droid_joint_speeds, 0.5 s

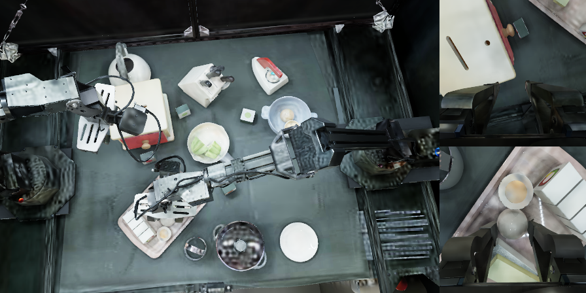R joints 9 50 -39 7 70 106, -126 116 19, -15 12 -98, 16 98 10, 36. L joints 17 -17 30 0 77 31, 80 226 162, -1 0 -100, -97 25 1, 34. Camera -191 -25 909, 27 -2 -96, -9 -100 -1

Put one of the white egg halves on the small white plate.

[0.00, 0.01, -0.17, -0.01, 0.16, 0.02, 1.00, 0.00, 0.00, 0.00, 0.00, 0.00, 0.00, 0.51]
